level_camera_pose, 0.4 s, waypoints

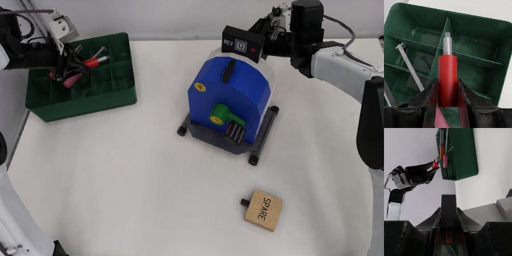R 60 530 529, -86 26 43, 24 96 -11, 16. L -320 561 531, 68 52 51, 49 18 -85, 22. Camera 703, -5 86 50, 100 5 0
R515632382414526543524596489016 L420640383568552551549518415022

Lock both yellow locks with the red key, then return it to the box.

R515633382413526542524597489003 L422641380574549546547511412000
